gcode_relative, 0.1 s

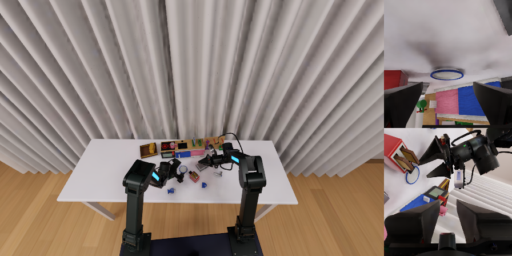R 381 -87 162, 11 92 -37, -22 39 90, 23. L 403 52 32, 54 -54 -65, 71 71 0, 71. Camera -112 -5 1016, 68 -4 -73, -6 -100 0

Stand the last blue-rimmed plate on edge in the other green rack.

T2 G91 G1 X5.0 Y-5.0 Z-5.5 A0.0 B0.0 C0.0 S72.5
